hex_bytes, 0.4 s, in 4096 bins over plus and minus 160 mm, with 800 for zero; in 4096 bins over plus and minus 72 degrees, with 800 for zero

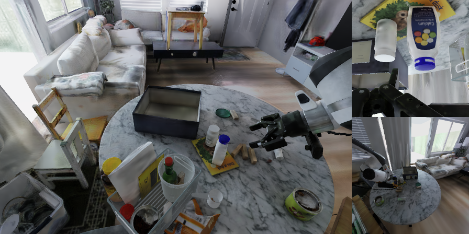R 279 415 416, -69 68 24, -33 -1 -94, 88. Camera 591, 3 63 78, 100 -5 0

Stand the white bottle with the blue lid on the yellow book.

8038047FE800800800000
